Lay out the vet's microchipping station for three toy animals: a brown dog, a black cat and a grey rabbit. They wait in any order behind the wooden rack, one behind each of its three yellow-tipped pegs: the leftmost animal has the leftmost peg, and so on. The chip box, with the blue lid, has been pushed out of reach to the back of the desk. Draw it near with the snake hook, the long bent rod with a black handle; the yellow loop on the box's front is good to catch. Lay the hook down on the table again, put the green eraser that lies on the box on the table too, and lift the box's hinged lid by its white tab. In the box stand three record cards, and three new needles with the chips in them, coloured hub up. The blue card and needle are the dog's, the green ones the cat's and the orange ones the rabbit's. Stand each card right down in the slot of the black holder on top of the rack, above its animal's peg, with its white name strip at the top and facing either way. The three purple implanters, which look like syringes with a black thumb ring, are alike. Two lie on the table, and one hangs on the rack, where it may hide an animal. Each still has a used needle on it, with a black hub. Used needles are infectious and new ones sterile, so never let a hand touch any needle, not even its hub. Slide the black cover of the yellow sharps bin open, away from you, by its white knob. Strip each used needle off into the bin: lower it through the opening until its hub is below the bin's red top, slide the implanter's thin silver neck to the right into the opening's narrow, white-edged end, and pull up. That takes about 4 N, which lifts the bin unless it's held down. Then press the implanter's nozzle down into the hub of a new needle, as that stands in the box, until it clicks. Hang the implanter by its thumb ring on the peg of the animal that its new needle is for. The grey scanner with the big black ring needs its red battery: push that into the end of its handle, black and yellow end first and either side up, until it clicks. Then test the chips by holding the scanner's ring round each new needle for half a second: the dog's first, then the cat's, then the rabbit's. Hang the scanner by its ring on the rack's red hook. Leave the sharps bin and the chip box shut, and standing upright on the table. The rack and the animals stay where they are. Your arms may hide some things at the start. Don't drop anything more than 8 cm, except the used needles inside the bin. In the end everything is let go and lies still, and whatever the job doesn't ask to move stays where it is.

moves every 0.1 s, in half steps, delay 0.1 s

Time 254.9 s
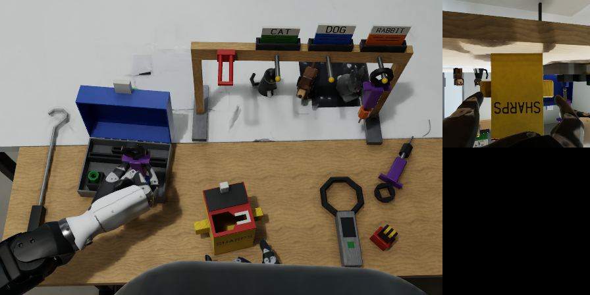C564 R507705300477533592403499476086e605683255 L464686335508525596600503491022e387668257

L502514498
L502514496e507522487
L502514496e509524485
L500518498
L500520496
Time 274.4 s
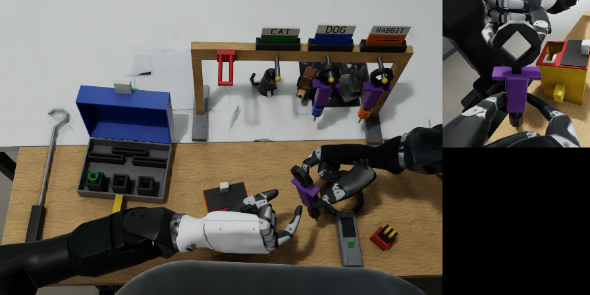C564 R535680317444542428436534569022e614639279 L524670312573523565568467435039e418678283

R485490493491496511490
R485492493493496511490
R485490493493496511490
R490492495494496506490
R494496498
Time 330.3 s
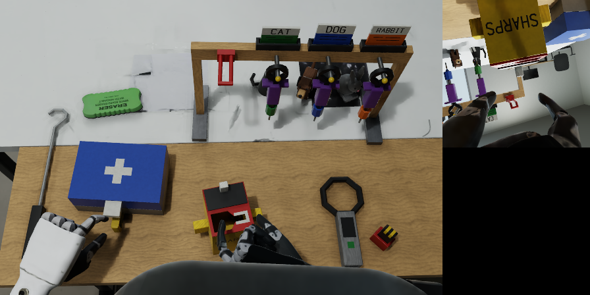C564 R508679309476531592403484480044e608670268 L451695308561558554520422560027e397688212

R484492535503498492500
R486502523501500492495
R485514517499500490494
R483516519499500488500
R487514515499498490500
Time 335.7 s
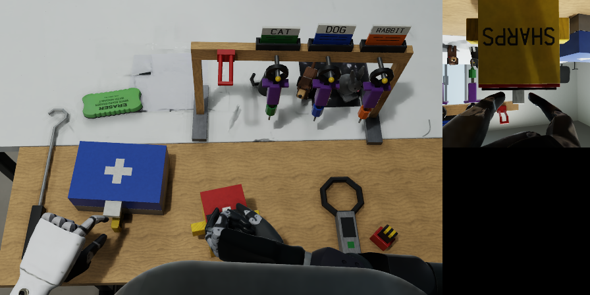C564 R503685313480533592402499479029e602667276 L451695308561558554520423560028e397688213

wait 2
R505482480 L518488505513506509507
R509464459 L537478507525510516507
R525454482490508505505 L545472511529512518509
R539452517483516509505 L545470513527512516508
R536462534488516507500 L533476510521510511506
R546472529486516507505 L533474510523510512508
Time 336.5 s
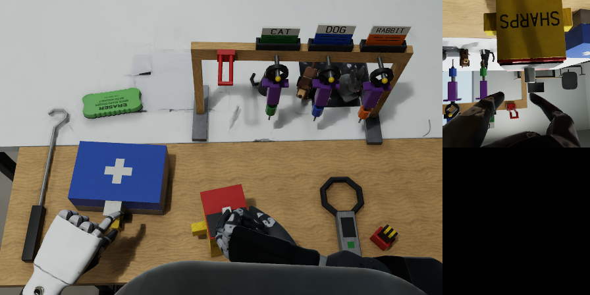C564 R510677312486541590401496487031e606662276 L458691310557556560535417544035e399690216

R560480528476520508500 L539474511527510518507
R550486523484516505500 L531478508519508513505
R550490521486518503500 L533476510519510511508
R557500516476522506500 L539472509525512518508
R569500519472526506506 L547468513532514522510
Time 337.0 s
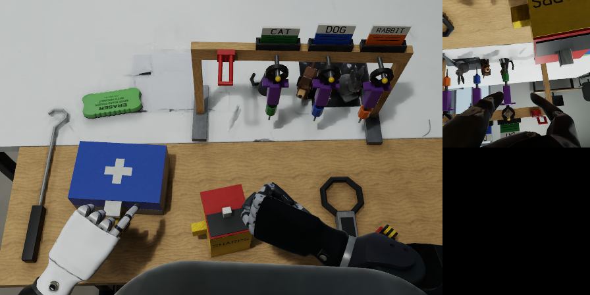C564 R521676316496557582401490502032e613656273 L465687312553553566550417526042e400692223

R571502519474526504506 L547466515531512520508
R569506513474526504506 L547466515531514520508
R567508511474528506505 L547466513531514520506
R567512507474528504506 L547466515532514522505
R564516504472528504506 L547466515531514520500
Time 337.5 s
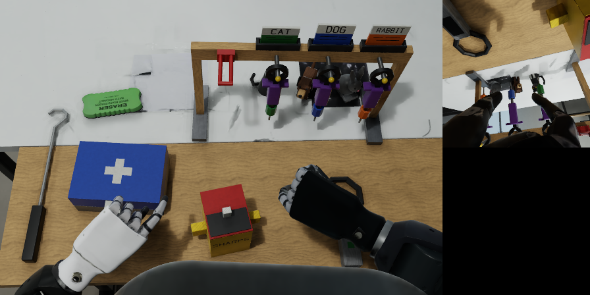C564 R537678318509575565404489525037e621649267 L475681315550545574566425500048e402693233

R564518498472528506506 L547464515531514520500
R566518495474528506505 L547464515532514522500
R570524491474528506500 L547464513532514522500
R573526489474528506500e527498454 L547464513534514522500
R573530485474528506500e526502448 L531474510521508513500e495482550
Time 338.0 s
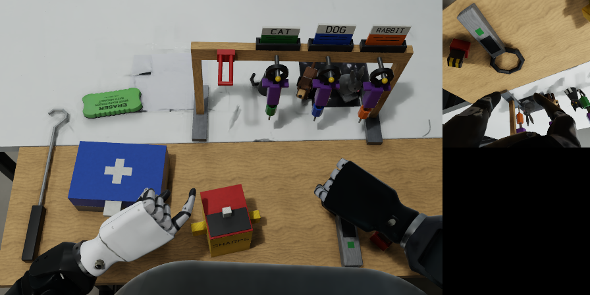C564 R552682317516589543412493548040e627645260 L485674317551535579578442475049e403692244

R573534481474528506500 L514484505508504503500e490482531
R553528484482520503500 L502494504
R551530486486520505500 L500496502
R549536483485520509500
R551540482482520507500
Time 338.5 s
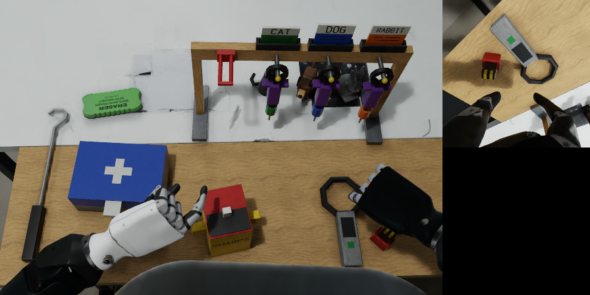C564 R565689313517595525422498563040e631645251 L487673318552533579578444472049e402690249

R539538487486516505500
R526534492490512507500e502522474
R518532493492510507500e500526478
R513530491492508505500
R505524492494506504500
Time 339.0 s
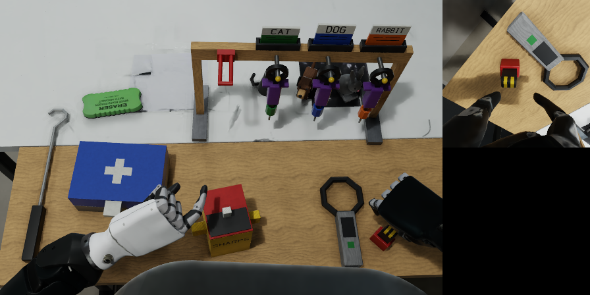C564 R572696311516597516429501570040e633647245 L487673318552533579578444472049e402690250

R504518494496504504500 Le492492505
R506518494496504504500 Le492492505
R506518496496504504500
R506516496494506502500
R504514496496504502500
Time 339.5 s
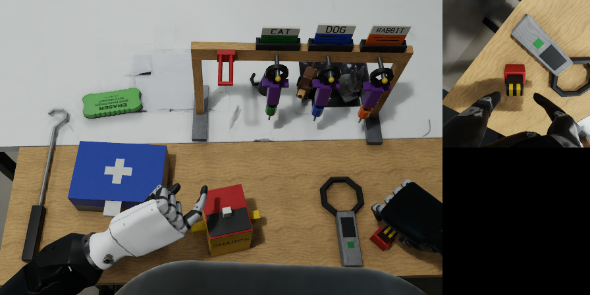C564 R573700310514598513431501572040e633649243 L487673318552533579578444472049e402689250

R500508498e498514494
R502506498
hold
hold
hold
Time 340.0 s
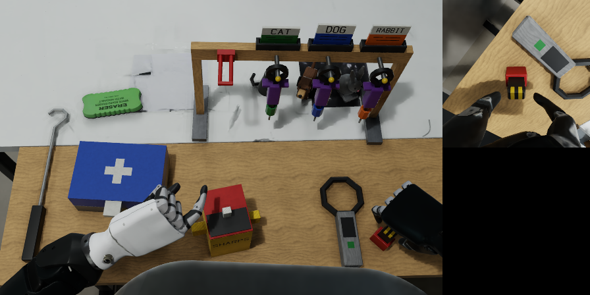C564 R573701309513598512431500573040e633650242 L487673318552533579578444472049e401689250

hold
R502512502
R504518504
R502520502
R500518502
R498512500
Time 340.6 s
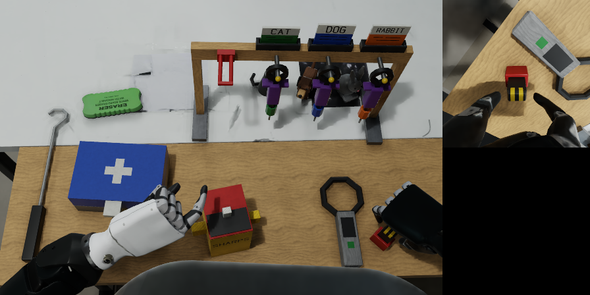C564 R574704310514598512432501573040e633652242 L487673318552533579578444472049e401689250

R500512500
R500512500
R500516500
R498512500
R498506500500500500460
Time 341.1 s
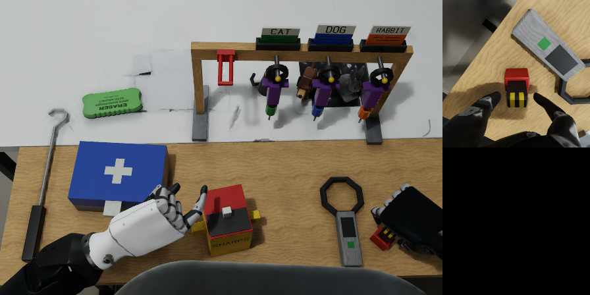C564 R575706311514598512432501573040e632653242 L487673318552533579578444472049e401689250

R498502500500500500460
R498500500500500502481
R498500500500500502481
R498500500500500500481
hold
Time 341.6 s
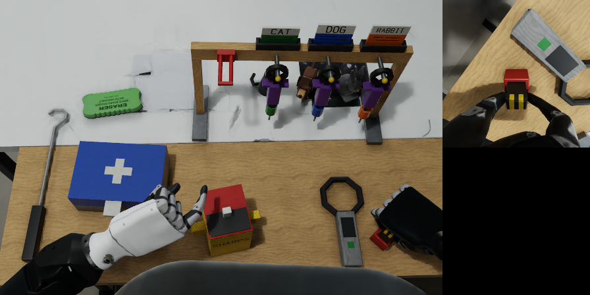C564 R575707311514598512432501573024e632652242 L487673318552533579578444472049e402689251

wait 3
R500476500 L526500494513504509500
R502452500 L553500486523508516500
R481440509493496511490 L571496483527512520500
R463438523485494521490 L575492483529514520500
R452440529482492525490 L575490483531514520500
R448440530482494525490 L575490483529514520500
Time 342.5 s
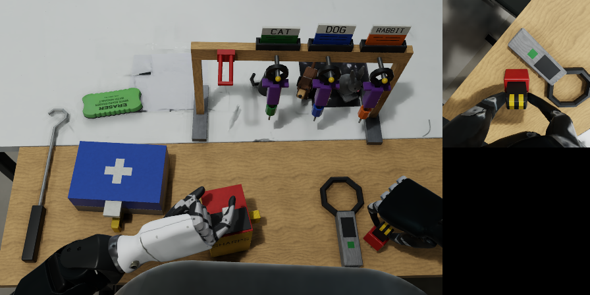C564 R568697311501600499429501570024e632649247 L501674315553524582583467456049e407690259

R448440530484494525490 L575490483529514520500e532486564
R446440528484492527490 L575488483531512518500e533480568
R448440526482492527490 L575488485533514520500
R448440526480492525490 L575488485531514520500
R446442526482492525490 L575488485532512522500
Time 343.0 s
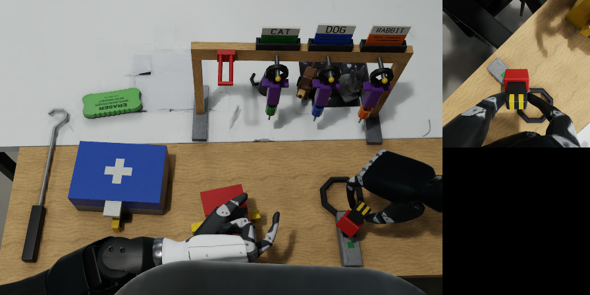C564 R555685315479595479425498566024e627649259 L518674310557514581582495443049e415686272

R444442526482492527490 L575488483531512520500e546456581
R449446522482492525490 L549486489519510511500e523452567
R457454519485494521490 L522482498510506503500
R465462516489496517490e472514532 L505488508
R479476511495498510490e481514517 Le494472522
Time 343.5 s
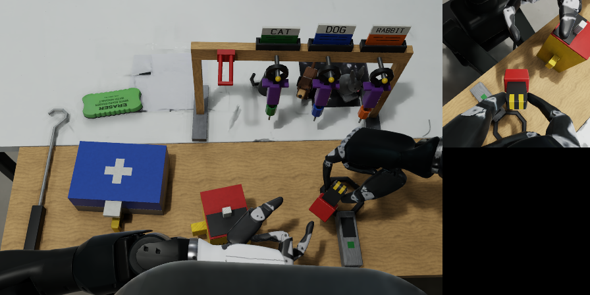C564 R544674318463585463422494563024e620650268 L527672308561508579578510439049e421680283

R481480509495498510490 Le492468525
R484480505493498509490 L498496504
R484478507495496508490 L498496504
R486480507497498508490
R488484507496498506490 Le495472518
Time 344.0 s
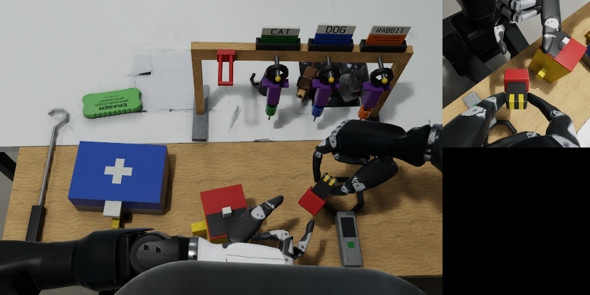C564 R540671320458580457422492562024e616652272 L527672308561508579578511438049e420677286

R488484505496498506490 Le494468522
R488484505496498506490e485512509 L498496502
R488484505496498506490e485516509 L498496504
R492488505
R498496502
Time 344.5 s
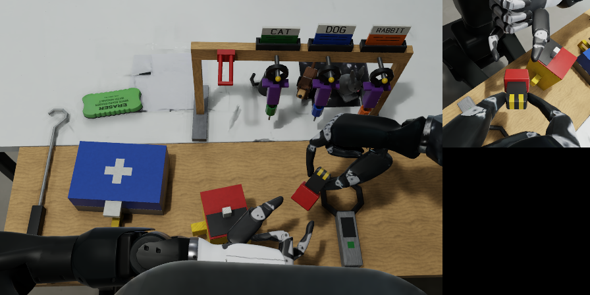C564 R537668321455577454421490560024e614653274 L527672308561508579578511438049e419674288

hold
hold
hold
hold
hold
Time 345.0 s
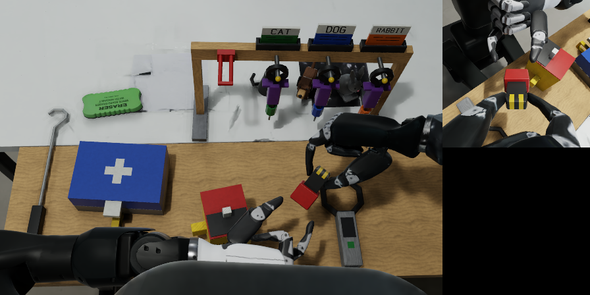C564 R537668321455577454421490561024e614653274 L527672308561509579578510438049e420673288

hold
L507502512
L513502521502500500500
L516502525
L513498513
L513498509e511488515
L513498509e511486515
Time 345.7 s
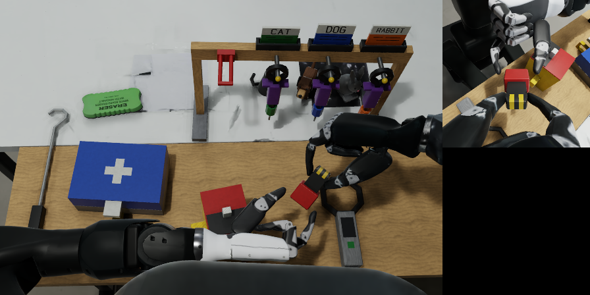C564 R537668321455577454421490561024e614653274 L529673312560508579578511439049e422672290

L513498511
L513498511
L513500509
L511500509
L508500503502500500460
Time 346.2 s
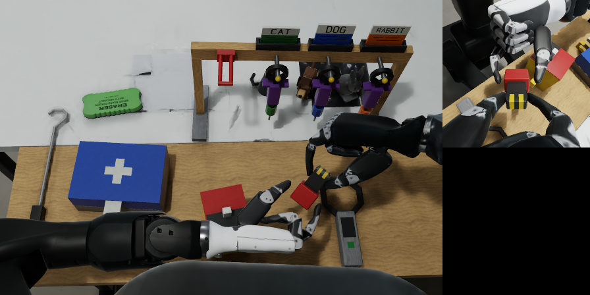C564 R537668321455577454421490561024e614653274 L531674316560508580579511439049e423671292

L506498500502500500460
L504498498500500500469
L502498498500500500471
L502498498502500500471
L502498500502500500471
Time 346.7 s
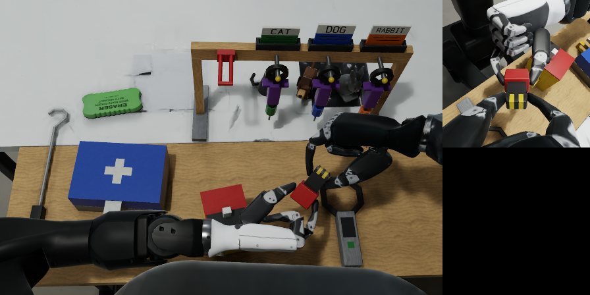C564 R537668321455577454421490561024e614653274 L532674316560508580579511439034e424671292

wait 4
R500500500500500500529
R500500500500500500529
R500500500500500500520
R500500500500500500506
hold
hold
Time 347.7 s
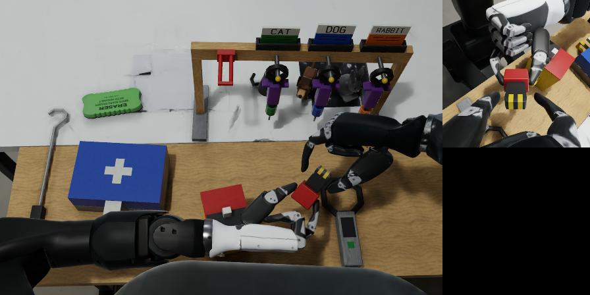C564 R538668321455577454421490561042e614652275 L532673316560508580579511439034e424671292

hold
R515478513
R528454528
R530446532
R518446505501502484505
R508454473498502466505
R507462455501500460505 L498522478488494499490
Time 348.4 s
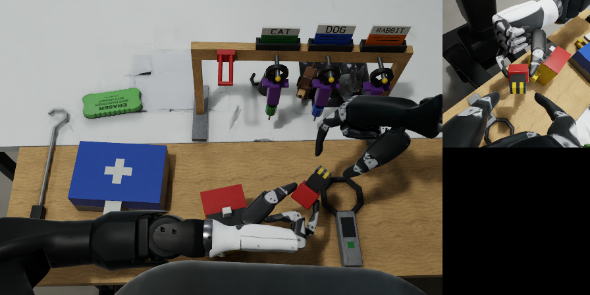C564 R542659322461578451422500563043e615645276 L532673316560508580579511439034e424672291

R513474453505498462500 L497542456476488496490
R514486467504498474500 L501544450476492496490e502536476
R520504467508498477505 L500554446476492496490e506540470
R525518460514498475505 L499558450476488496490
R523520460513496479500e528464472 L501550452478488496490
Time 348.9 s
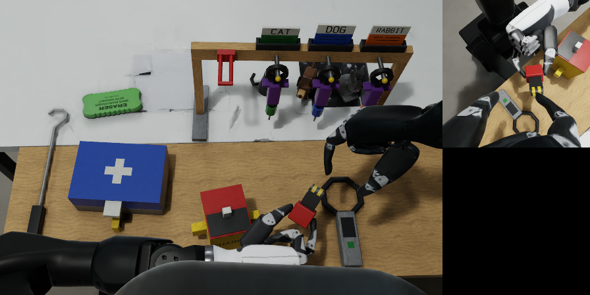C564 R545657312483588456423516562045e619634274 L531682308552519583585499447034e425679286

R524526466519492485500e532474464 L497560450476488496490
R526534468527490486500 L491564453474486494490
R520530471523492490500 L489558461478488494490
R518538471524490496505 L494534472486494497490
R518544475532486498505 L499514486494498498490e502504496
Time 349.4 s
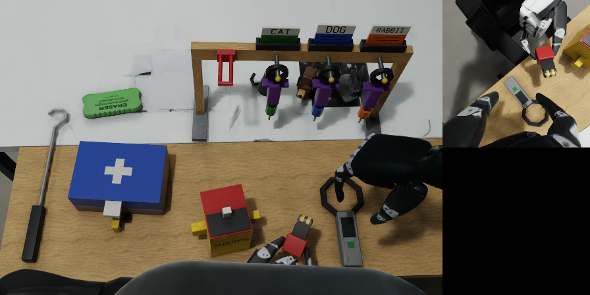C564 R550664306493597475421510560046e626632265 L529694300545531584589489456034e426689277

R518552473532484500506 L500504496e503494508
R516552477532484504505
R517556483532482504505
R517562485530482504500
R515570489528480504500
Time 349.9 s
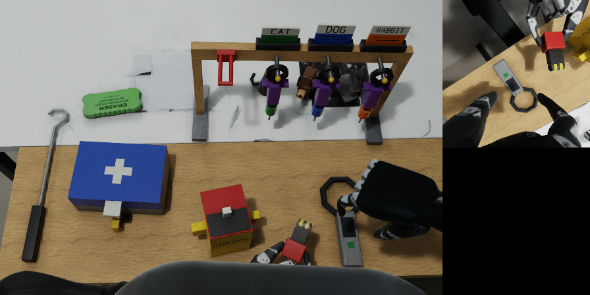C564 R553675304493600507412490547050e632639253 L529694299545531584589488456034e426689276

R515576491526478504500
R520582497518478501500
R520584499510478497500
R514570503508482497500e496512500
R511564507502482494500e496478530 Le503492512
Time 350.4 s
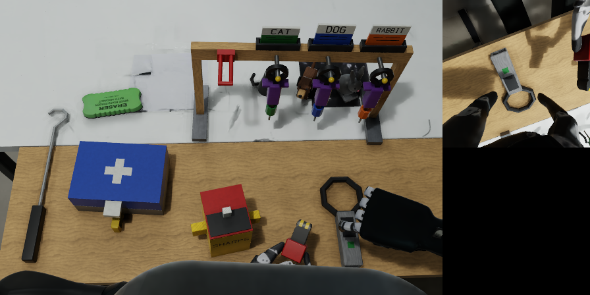C564 R557693304490597524405483526050e632646247 L529694299545531584589488456034e426689277

R511558509497480488500 Le503490512
R513544517499482486500
R507530518499486490500
R503524514497488490500
R499520512495488490500
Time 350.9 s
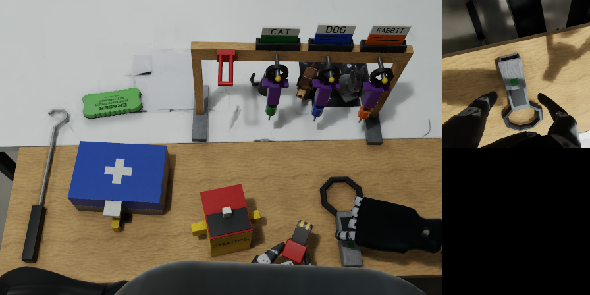C564 R559704306495598520401492515050e630641256 L530694299545531584589488456034e426688278

R497516510495490490500
R497512510497492492500
R497510508498492494500
R498512506496492494500e482474535
R499512508495492492500 Le503492510
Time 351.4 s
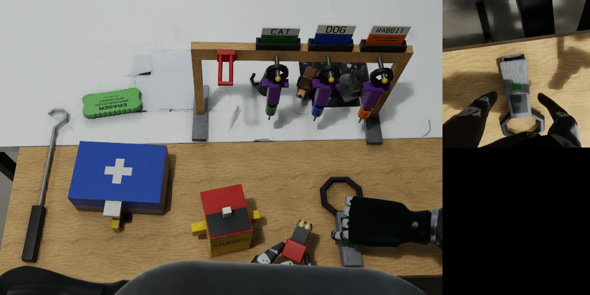C564 R559709307500599516400499508050e627637264 L529694299545531584589488456034e426688278

R497508510498494494500 Le503492512
R495500508
Re495488510
Re496490506
hold
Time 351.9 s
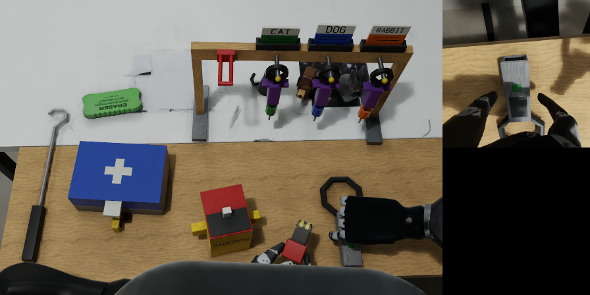C564 R559710308503599515400502505050e624634268 L530694299545531584589488456034e426687279

R498498502
hold
R500508500
R498516502
R500520502
R500522498e487490519
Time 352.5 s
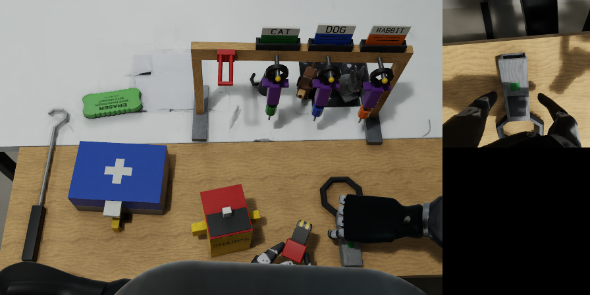C564 R559711309502599515400501505050e623634269 L529694299545531584589488456034e426687279

R502516498e487480521
R502512500
R500510506
R500514504
R502510500500500500460e489488515
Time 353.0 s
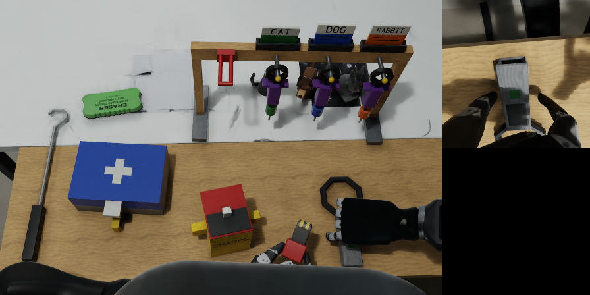C564 R558714309502599515400501505050e621633272 L529694299545531584589488456034e426687279

R502506498500500500460e491486515
R502502500500500498469
R500500500500500498472
R502500500500500500472
R502500502500500500472
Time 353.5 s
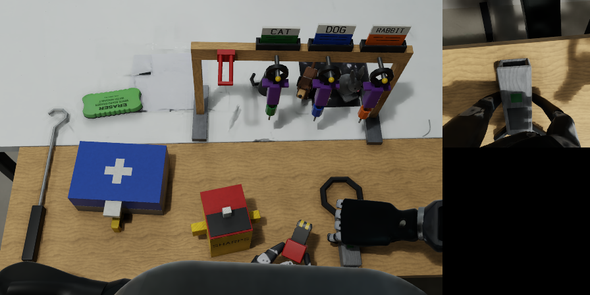C564 R559715309502599515400501506034e620632273 L529694299545531584589488456034e427687279

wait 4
R502484504502506496490 L513514491492498505490
R505466510503512490490 L529526484487496509490
R501474520505520486490 L546532467478498508490
R500490530509526481490 L557534454472498502490
R497500520505518488490e487490515 L543524461480498499490
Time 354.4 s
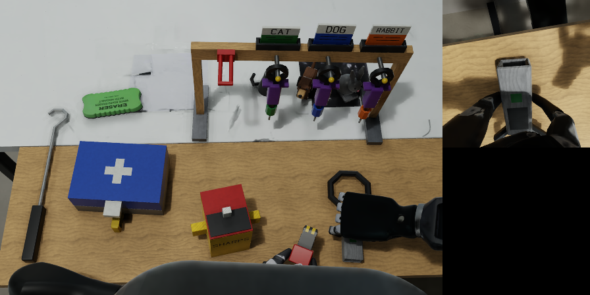C564 R561713313515597517403512520034e620629274 L535700296540544580591487461034e433690279

R492494527503518490490e481490521 L550520464476496496490
R495488548505526484490 L558522466470494496490
R490470559511522483490 L567522477472492494490e573526481
R480456558513510489490 L563516490477492492490
R483456547512504493490 L550512499483492493490
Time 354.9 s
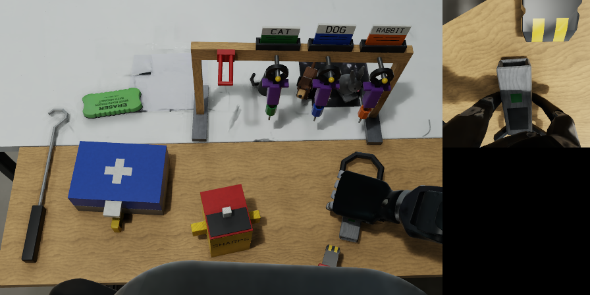C564 R560709322529594517409521537034e616626278 L547706291537559572593478470034e445696275

R492460529516498495490 L535508512494494494490
R499464512518494493490 L526506522504494496490
R500470500516492493490 L518504527508494497490
R504474500514494495490 L516502523506496498490
R504484500510496497490 L511500515
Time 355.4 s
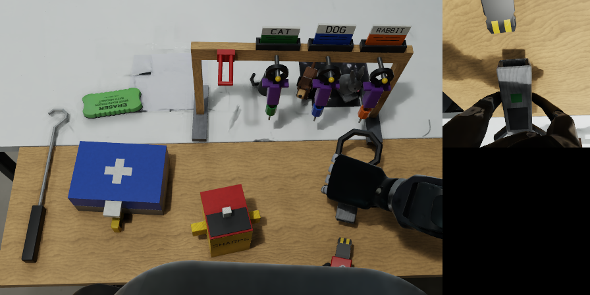C564 R558702326532590530409521535034e615622279 L552708296534558574594476476034e452697273

R504492500 L507496514508498499490
R504496502 L503496514514498499490
R502498502 L503496514514498499490
R502498502 L503498512512498501490
L503498514514500501490
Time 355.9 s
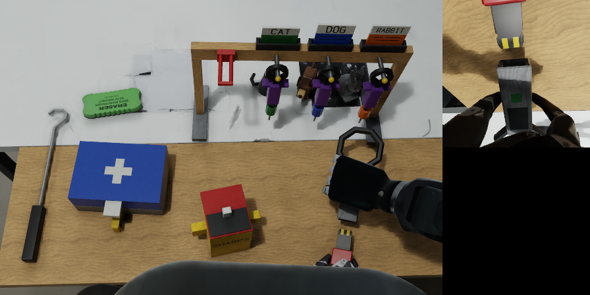C564 R559701326532589532409521535034e616622279 L552708299532552579595478476034e453697273

Re506508496 L503496510512500499490
Re506510496 L502498504
hold
L504498498
L502498500
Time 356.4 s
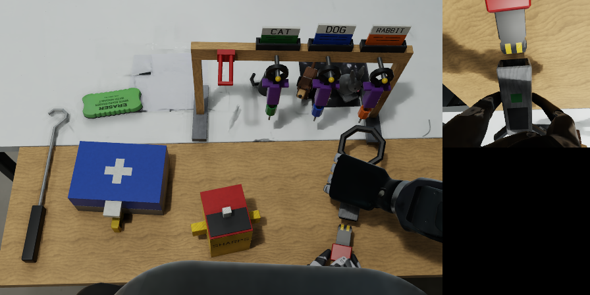C564 R559701326533589532409521536034e617622278 L552708301532548582595479476034e453697274

L502498498
hold
hold
hold
L500496504498502500490
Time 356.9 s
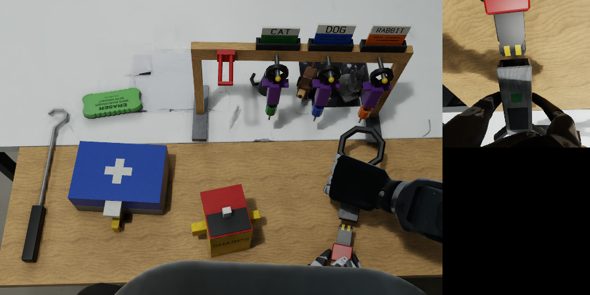C564 R559701326533589532409521536034e617622278 L552708301532548582595479475034e453697274

L501494510
L499492514496502500490
L499492518
L501494518
L503496516
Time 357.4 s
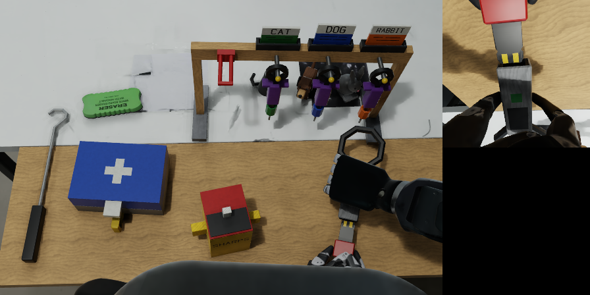C564 R559701326533589532409521536034e617622278 L553706303534549580594477474034e453696275

L503496518
L501496518
L503494518
L503494518
L503492518
